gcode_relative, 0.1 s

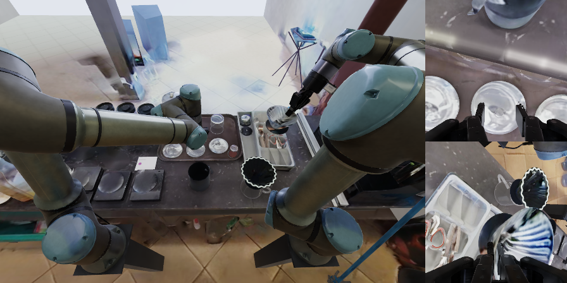R 437 -350 280, -27 46 -85, -43 73 53, 6. L 438 58 83, 0 0 -100, -23 97 0, 43. Camera -106 -4 772, 63 -3 -78, -3 -100 1

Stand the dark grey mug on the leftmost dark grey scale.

T1 G91 G1 X0.0 Y0.0 Z0.0 A0.0 B0.0 C0.0 S0.2
T2 G91 G1 X-27.0 Y-9.3 Z15.5 A-0.3 B0.0 C-2.9 S44.1
